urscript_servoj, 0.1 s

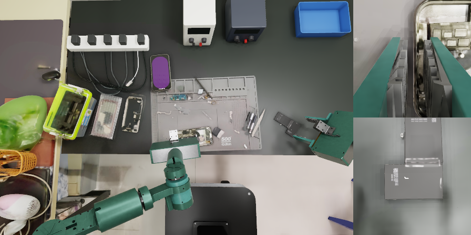R joints -84 73 96 -82 38 72 -51, 482 -279 72, 27 39 -88, 82 -57 0, 71. L joints 45 88 -8 -54 -33 66 -85, 440 169 17, 26 3 -96, 14 -99 1, 10. Camera 421 140 814, 13 3 -99, 1 -100 -3
servoj([-1.4597, 1.2756, 1.6718, -1.4325, 0.6710, 1.2551, -0.8937]) # right
rq_move(29) # right
servoj([0.7770, 1.5282, -0.1451, -0.9393, -0.5792, 1.1521, -1.4900]) # left
rq_move(224) # left

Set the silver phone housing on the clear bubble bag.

servoj([-1.4663, 1.2773, 1.6722, -1.4303, 0.6719, 1.2523, -0.8932]) # right
rq_move(26) # right
servoj([0.7769, 1.5291, -0.1449, -0.9375, -0.5791, 1.1524, -1.4893]) # left
rq_move(255) # left
